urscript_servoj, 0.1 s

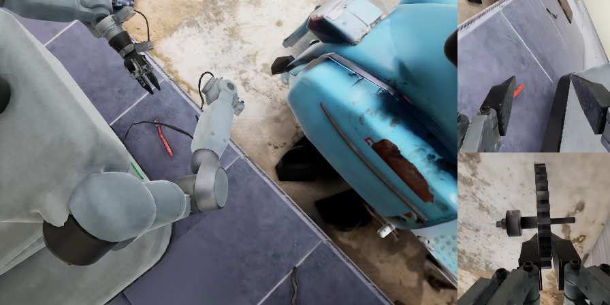R joints -38 85 -27 49 144 11 38, 425 82 120, 17 39 -91, -95 -18 -26, 11. L joints 69 -35 6 -83 -53 21 62, 232 132 343, -4 -93 -36, -52 -29 80, 54. Camera 149 -343 1415, 13 16 -98, 78 -63 0
servoj([-0.6683, 1.4896, -0.4696, 0.8518, 2.5178, 0.1861, 0.6562]) # right
rq_move(227) # right
servoj([1.2062, -0.6157, 0.1010, -1.4428, -0.9330, 0.3683, 1.0894]) # left
rq_move(120) # left

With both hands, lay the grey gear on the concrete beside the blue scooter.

servoj([-0.6592, 1.5211, -0.4721, 0.7672, 2.5174, 0.1514, 0.6262]) # right
rq_move(255) # right
rq_move(119) # left
